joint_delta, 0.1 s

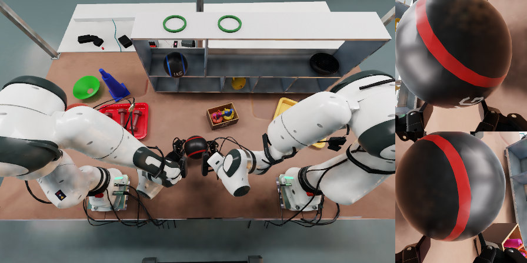R joints 36 23 45 -142 -106 126 76, 176 -35 78, 68 32 -66, 71 -5 70, 68. L joints -45 18 -37 -155 121 119 -90, 189 104 72, 72 -42 -55, -61 -1 -79, 68. Camera -46 20 935, 35 1 -94, 0 -100 -1

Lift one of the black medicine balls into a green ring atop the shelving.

R479440514513492544486499 L507425485506508540514499
